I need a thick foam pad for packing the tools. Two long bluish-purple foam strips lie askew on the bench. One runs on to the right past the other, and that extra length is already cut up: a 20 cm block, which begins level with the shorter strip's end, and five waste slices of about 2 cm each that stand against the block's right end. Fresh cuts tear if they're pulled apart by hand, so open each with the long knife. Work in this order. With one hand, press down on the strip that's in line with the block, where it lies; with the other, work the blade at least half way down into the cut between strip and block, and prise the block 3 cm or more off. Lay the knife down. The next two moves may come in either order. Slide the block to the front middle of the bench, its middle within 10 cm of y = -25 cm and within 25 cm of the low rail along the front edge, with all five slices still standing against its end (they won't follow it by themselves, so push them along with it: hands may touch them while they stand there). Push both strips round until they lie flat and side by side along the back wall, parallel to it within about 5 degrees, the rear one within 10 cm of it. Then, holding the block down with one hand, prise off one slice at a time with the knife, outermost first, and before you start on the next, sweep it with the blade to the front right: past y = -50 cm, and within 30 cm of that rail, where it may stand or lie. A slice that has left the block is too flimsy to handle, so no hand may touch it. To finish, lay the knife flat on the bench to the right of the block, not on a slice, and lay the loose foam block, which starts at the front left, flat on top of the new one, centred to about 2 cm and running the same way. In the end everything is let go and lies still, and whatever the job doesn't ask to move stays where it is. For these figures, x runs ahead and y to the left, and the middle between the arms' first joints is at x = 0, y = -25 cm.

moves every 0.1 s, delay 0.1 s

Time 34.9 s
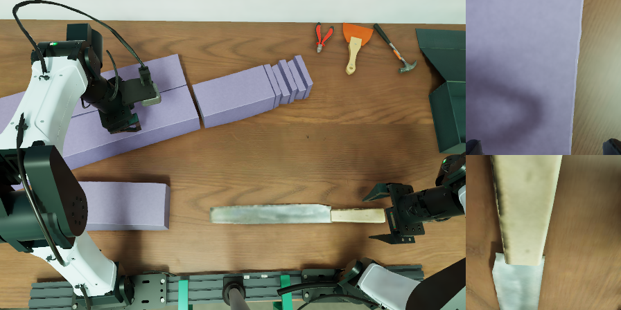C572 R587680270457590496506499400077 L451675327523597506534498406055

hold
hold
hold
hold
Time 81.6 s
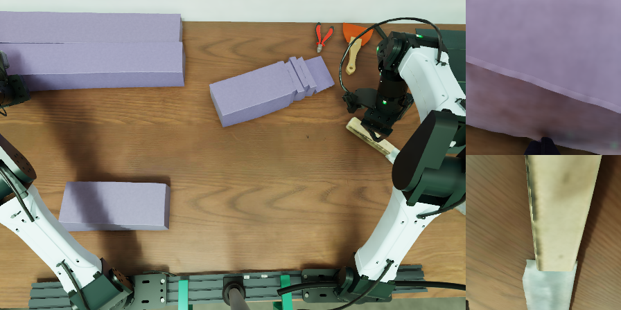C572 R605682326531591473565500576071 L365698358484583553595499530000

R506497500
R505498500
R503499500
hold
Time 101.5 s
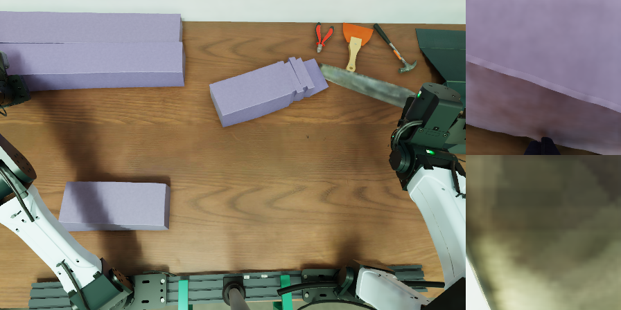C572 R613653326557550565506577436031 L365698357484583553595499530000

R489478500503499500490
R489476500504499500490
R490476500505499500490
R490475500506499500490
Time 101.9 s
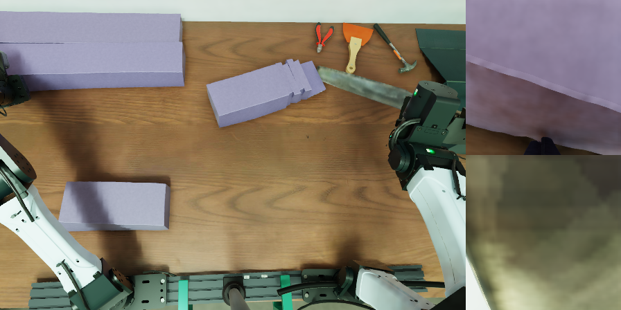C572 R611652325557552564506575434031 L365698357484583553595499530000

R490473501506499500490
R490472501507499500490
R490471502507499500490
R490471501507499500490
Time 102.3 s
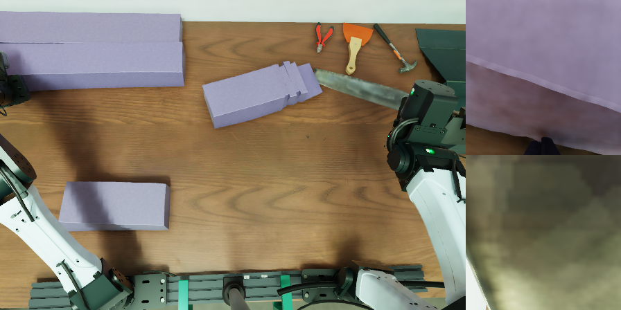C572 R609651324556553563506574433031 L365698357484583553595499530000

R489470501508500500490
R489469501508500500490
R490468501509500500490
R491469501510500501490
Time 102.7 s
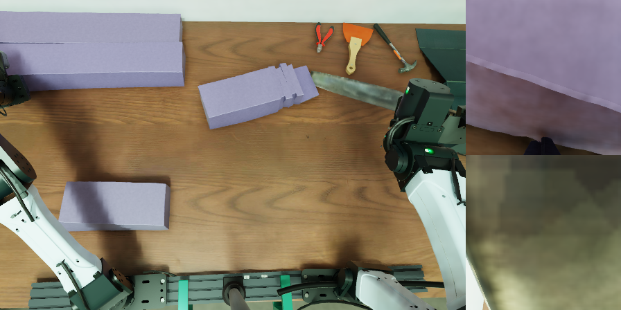C572 R607649323556554563508572431031 L365698357484583553595499530000

R491469501510501501490
R491468501510501501490
R491467501511501502490
R492468501511501502490
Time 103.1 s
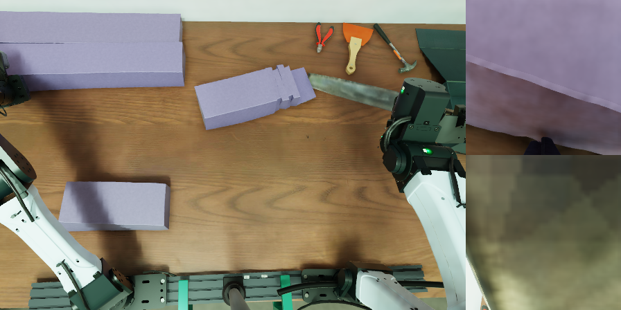C572 R605648323556554562509571430031 L365698357484583553595499530000

R492467501512502502490
R494468502512502502490
R495469503512502502490
R497469503512502503490
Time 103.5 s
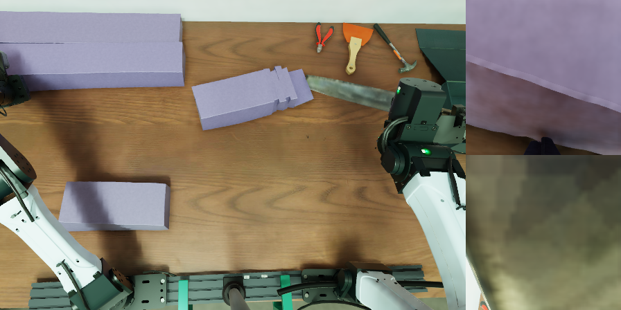C572 R603648322556555562510570430031 L365698357484583553595499530000

R497469503512502503490
R497470503513502503490
R497470504513502503490
R498471504512502502490
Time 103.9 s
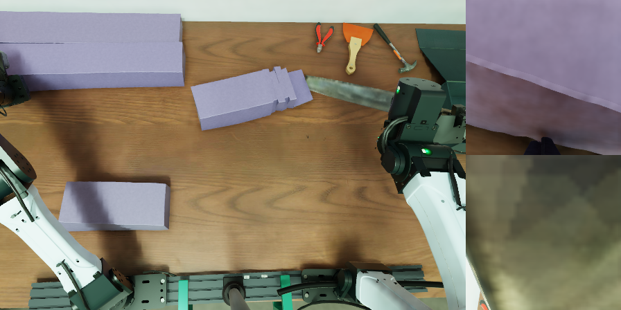C572 R603647322556555562510570430031 L365698357484583553595499530000

R500475504511502502490
R501484502508502502490
R501494501504502502490
R501498501
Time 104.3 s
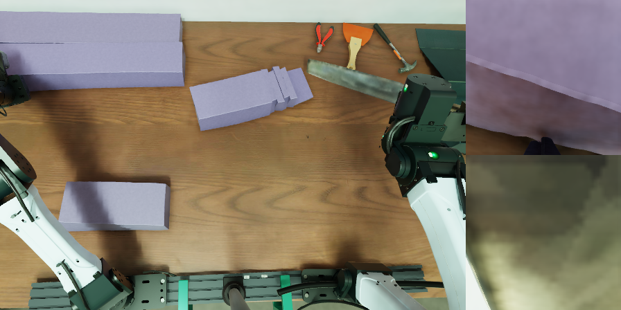C572 R602641323556550567508577436031 L365698357484583553595499530000

hold
hold
R501502500
R501502500
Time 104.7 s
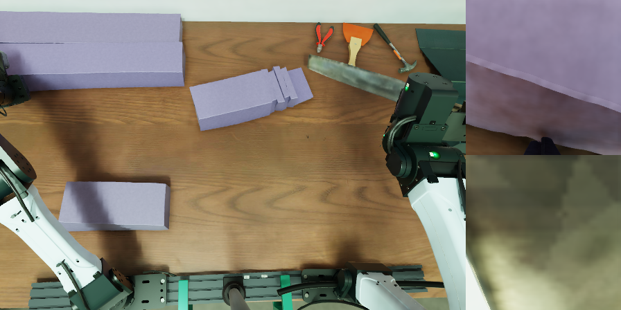C572 R602640323556549567507578437031 L365698357484583553595499530000

R501502500
hold
hold
R501502500
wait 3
R506487506494498496490
R512473512489495493490
R513463520486493491490
R511463525484492490490
R503471530483490490490
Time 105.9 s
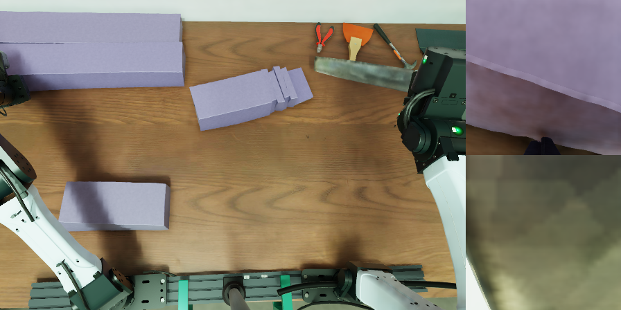C572 R605631327557554562512569429031 L365698357484583553595499530000

R499478534482490490490
R495483536482490489490
R491486538483491489490
R491492526488493491490
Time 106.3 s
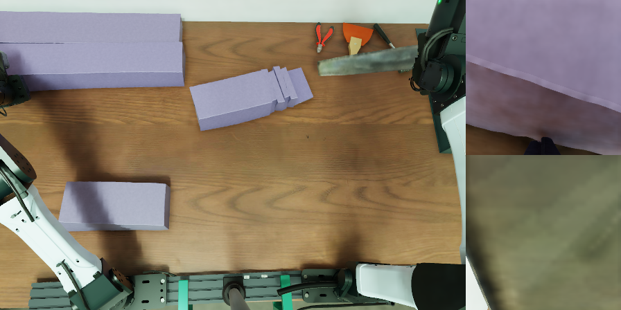C572 R606623339557560556524553419031 L365698357484583553595499530000

R490495524489494492490
R491497521488495492490
R491497525490495492490
R492501519491496493490
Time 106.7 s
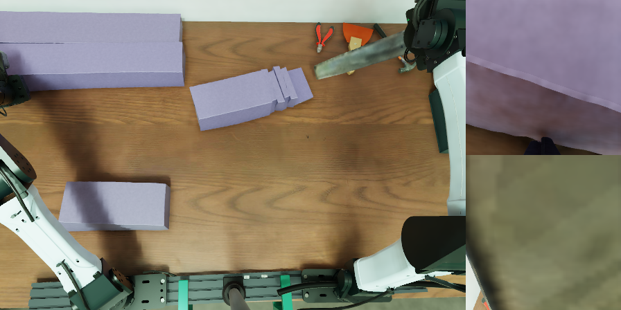C572 R602620348557563553533542415031 L365698357484583553595499530000

R494504513492497494490
R494506510493498494490
R494506509494498495490
R495508507494498495490
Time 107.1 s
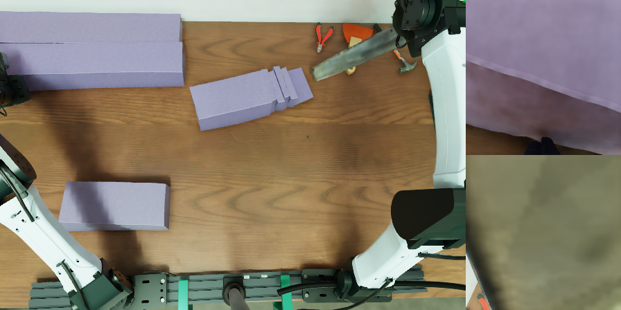C572 R600621354558564551537535414031 L365698357484583553595499530000

R496508506495498496490
R496507505495499496490
R495507506495499496490
R495507506495498496490
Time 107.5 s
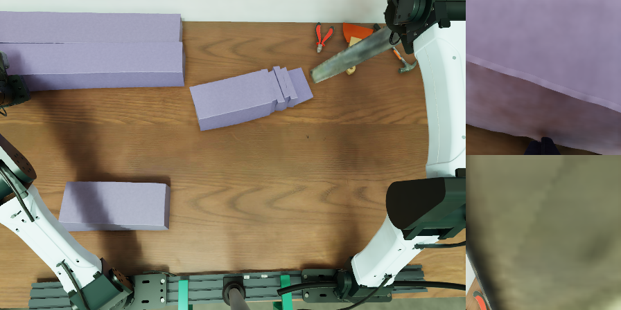C572 R599622356558564550538532413031 L365698357484583553595499530000

R497507504496499496490
R498505501496499497490
R499503499497499497490
R499503499497499497490
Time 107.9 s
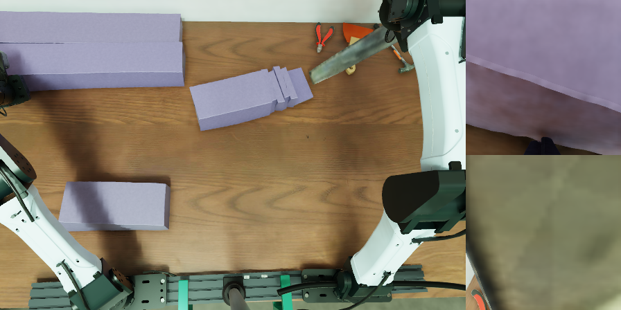C572 R598623358559564549539530413031 L365698357484583553595499530000

R499503499497499497490
R499503499497500497490
R499503499497500498490
R500504499
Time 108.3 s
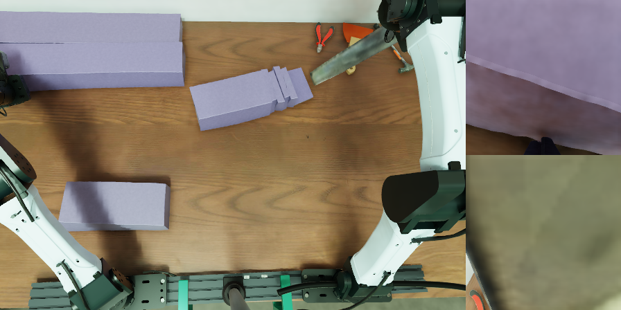C572 R598623357559564549540529413031 L365698357484583553595499530000

hold
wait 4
R499504499
R499507497
R498510496
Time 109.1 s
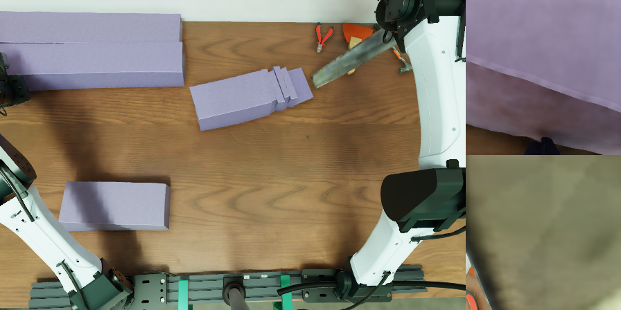C572 R598624358560564548540527413031 L365698357484583553595499530000

R496511493
R494507491
R492509491
R492510491
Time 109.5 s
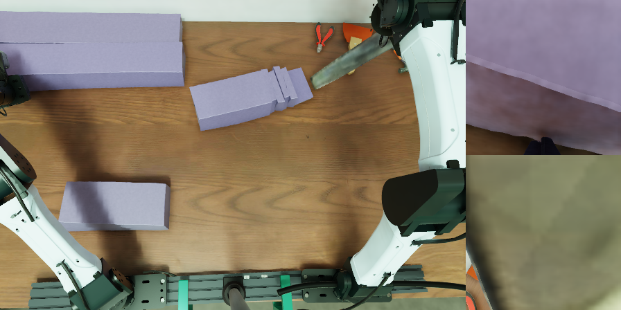C572 R597626357561563548540527413031 L365698357484583553595499530000

R491511491
R490511491498499502490
R489511492498498503490
R489512491498498503490
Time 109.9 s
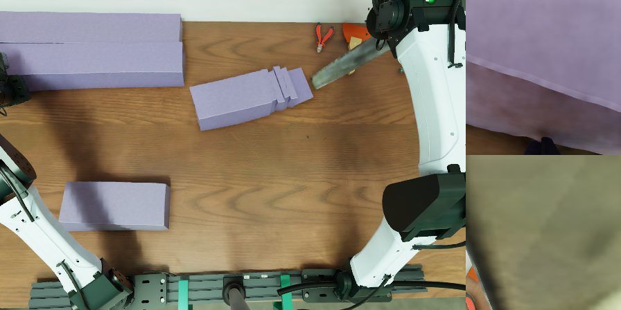C572 R596626356563561548540528413031 L365698357484583553595499530000

R489512490499498504490
R488512489499498504490
R488512489499497504490
R488512488499497505490
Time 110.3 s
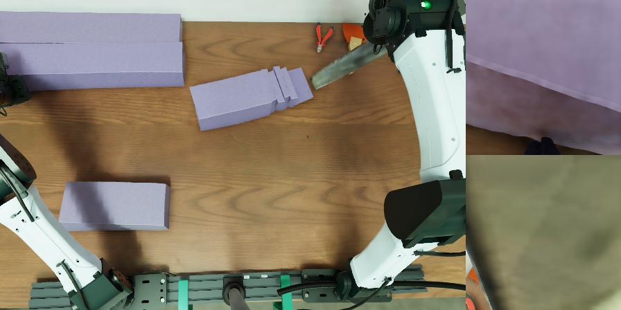C572 R595626354564560549539529413031 L365698357484583553595499530000

R488512487500496505490
R488512486501496506490
R488512485501496506490
R489511484502496506490
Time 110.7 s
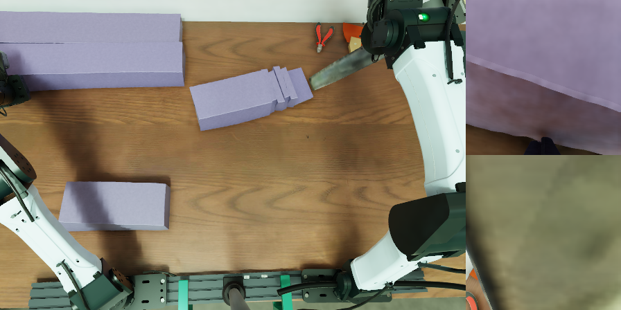C572 R595626351563559550539532414031 L365698357484583553595499530000

R490511483503495506490
R491510482503495507490
R492509482503495507490
R493509482504495507490
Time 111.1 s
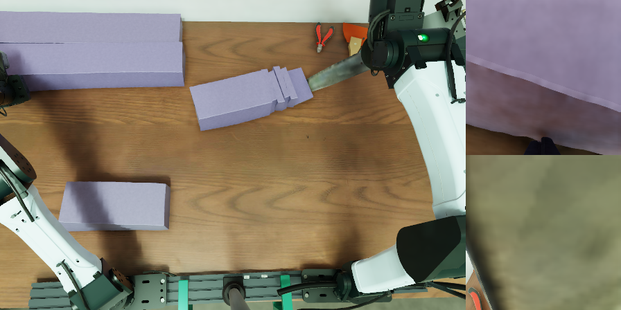C572 R594627347562558554539537416031 L365698357484583553595499530000

R494507482505495506490
R494506482505495506490
R495505482505496506490
R495504483505496506490
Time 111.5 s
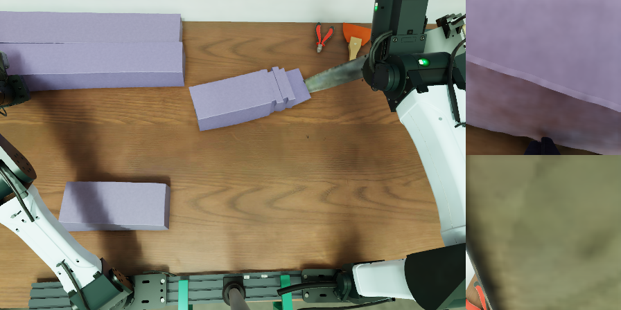C572 R594629342559556558540542419031 L365698357484583553595499530000

R496503485505496506490
R496503486505497506490
R496502486505498506490
R497503485505501507490
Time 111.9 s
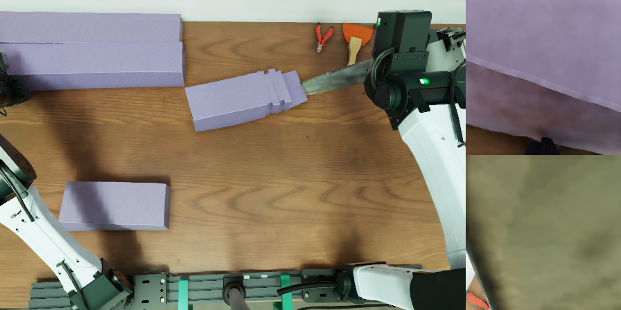C572 R593630339557555561540546421031 L365698357484583553595499530000

R497503484505502508490
R497504483505504509490
R496505482505505510490
R496505482505506510490
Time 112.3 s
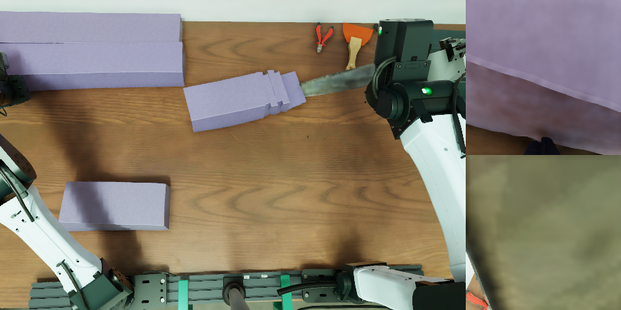C572 R593631335557556560536548420031 L365698357484583553595499530000

R495506482505507510490
R496506482505508510490
R497505483505508510490
R497505484505508509490
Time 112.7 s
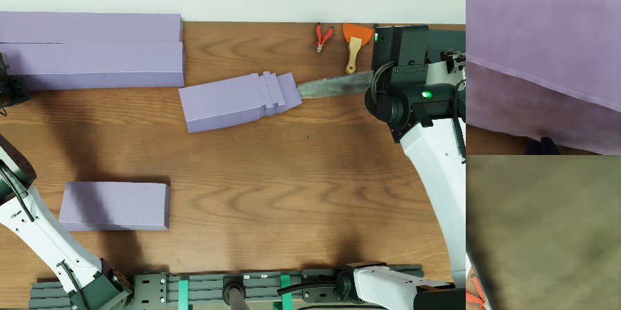C572 R593633331557560557528551418031 L365698357484583553595499530000

R497504484505508509490
R497504484506508509490
R497503484506509509490
R497504483506509509490
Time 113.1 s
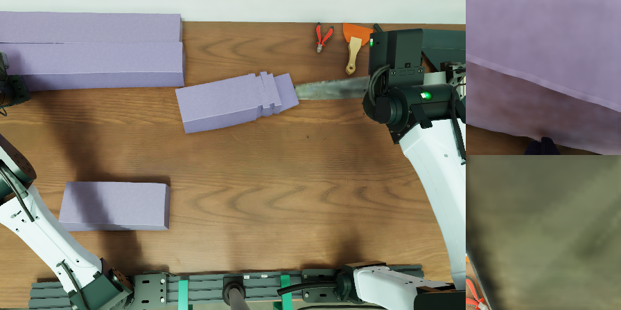C572 R592635327557563553519553417031 L365698357484583553595499530000

R497505483505509509490
R497505485505509509490
R497505486505508509490
R497503488505507508490
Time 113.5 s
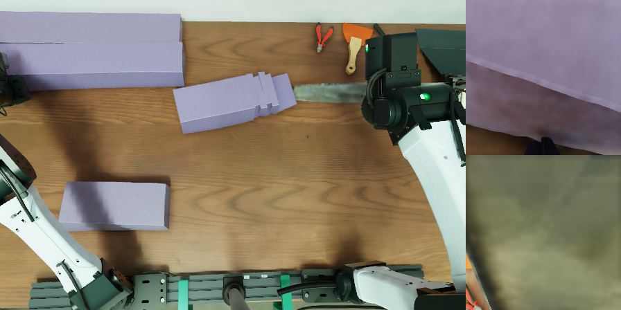C572 R592637324558566548509554416031 L365698357484583553595499530000

R496504488505507508490
R496504488505506508490
R495504488505506508490
R496504489504505507490
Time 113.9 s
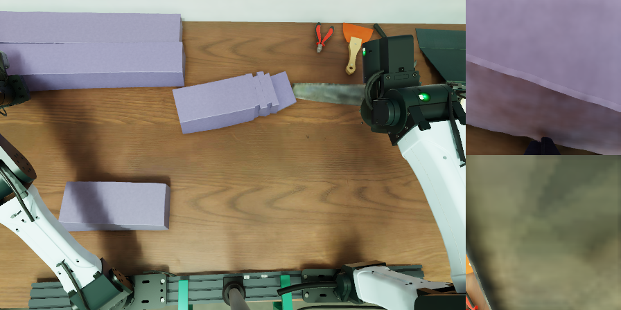C572 R591638322558567546502555417031 L365698357484583553595499530000

R496503491503503506490
R497502493503502505490
R497502493502501504490
R496502494502501504490
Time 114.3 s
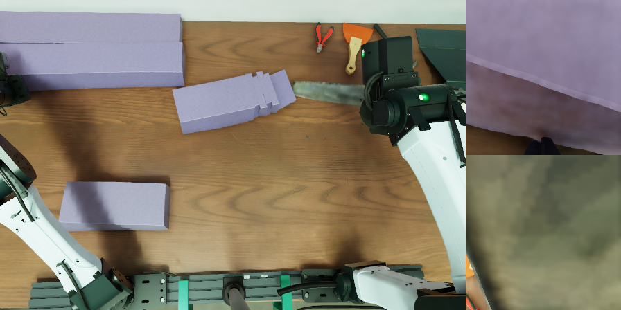C572 R591639321558568545498556417031 L365698357484583553595499530000

R497502494502500504490
R497502495502500503490
R498502497
R498502499
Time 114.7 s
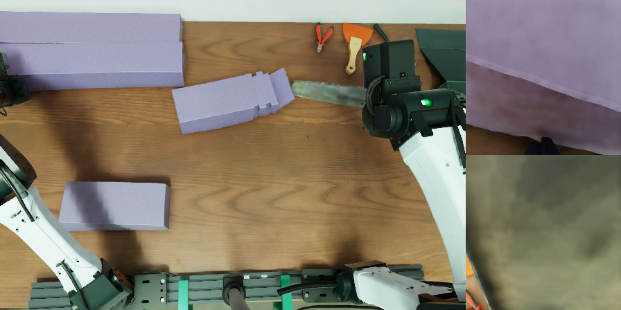C572 R591639319557569546496558418031 L365698357484583553595499530000

hold
hold
hold
hold
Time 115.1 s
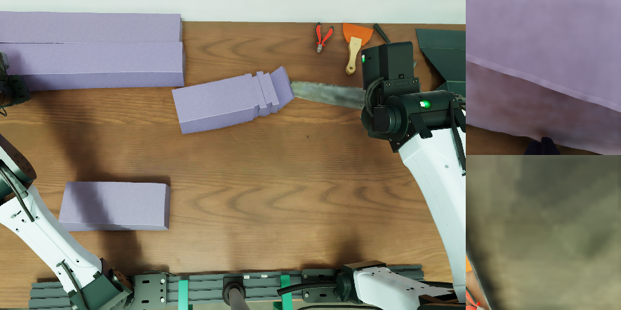C572 R590640319556569546496558418031 L365698357484583553595499530000

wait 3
R500498500
R499496500
R497494500
R497493500
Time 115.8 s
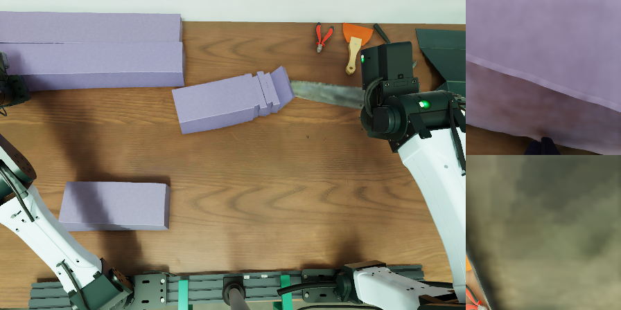C572 R590640319555569546496558418031 L365698357484583553595499530000

R497491500
R497488502
R497487503
R497486504
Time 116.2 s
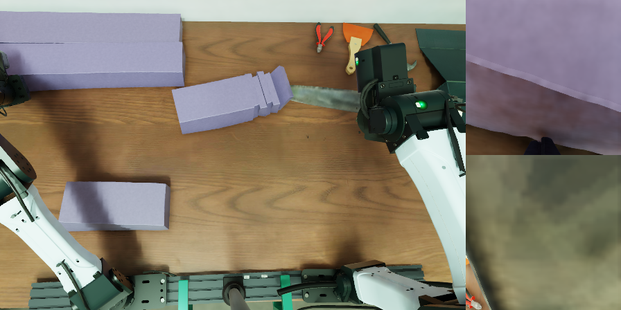C572 R588640318555570545496556417031 L365698357484583553595499530000

R496488504
R496490504
R496491505
R496492504
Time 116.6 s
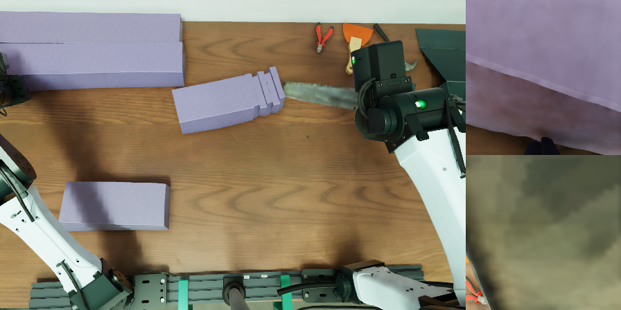C572 R586638318555570546496557418031 L365698357484583553595499530000

R496493505
R495494505
R495495506
R495495505
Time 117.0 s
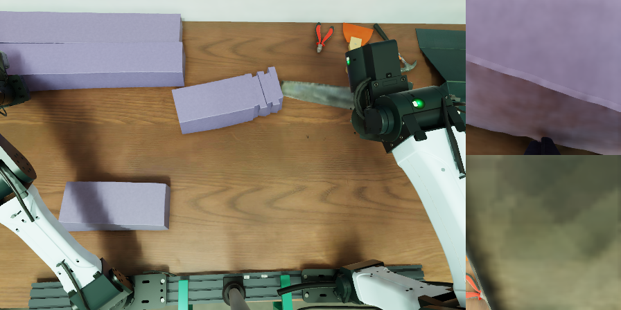C572 R584637317555569547496558418031 L365698357484583553595499530000

R497496506
R499496506
R500496506
R500496506
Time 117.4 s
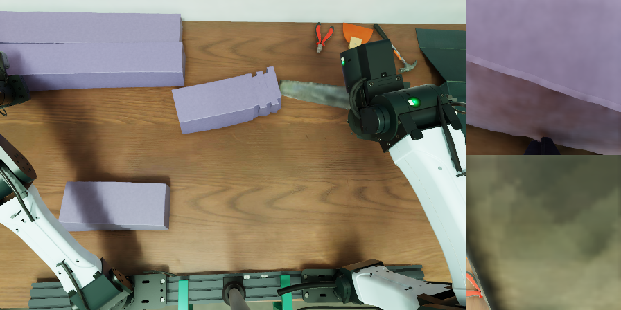C572 R583636317555569547496558419031 L365698357484583553595499530000

R500496505
R500498504
R501499502
hold
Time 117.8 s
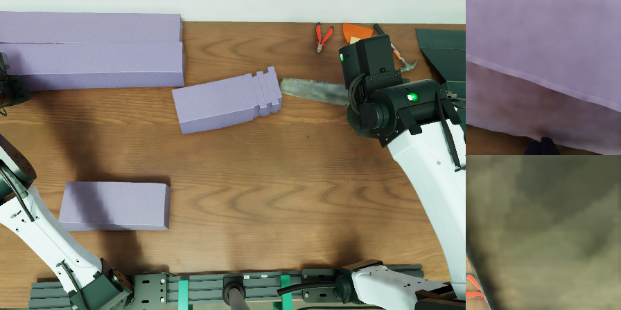C572 R583636318556569546496558419031 L365698357484583553595499530000

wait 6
R502500500
R503500501
R505500501
R505500502
R507500502
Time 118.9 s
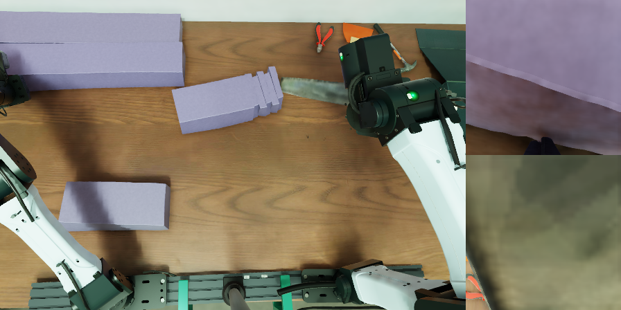C572 R583635319556569546496558419031 L365698357484583553595499530000

R509500503
R509501502
R512502503
R515502503
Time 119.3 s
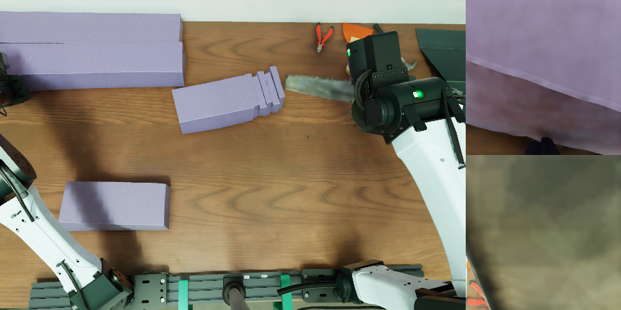C572 R586635320557568546495559420031 L365698357484583553595499530000

R529488500493494499490
R541474496486490498490
R544461493483484495490
R540461495482479494490
